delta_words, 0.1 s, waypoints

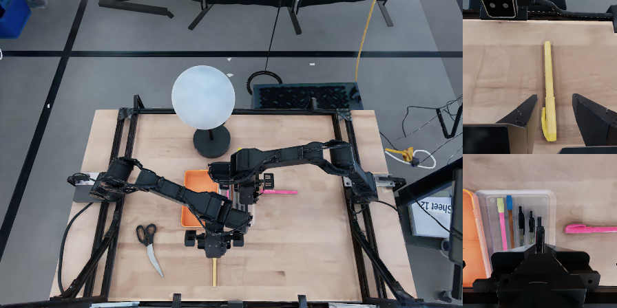R 47 958 305, 5 100 1, 100 -5 -1, 12. L -61 957 84, -4 82 -57, -100 -4 0, 30. Camera 1033, -1 91 41, 100 1 0

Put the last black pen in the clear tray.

R up 1 tipaway 0 close 12 L down 2 near 1 tipaway 0 open 1
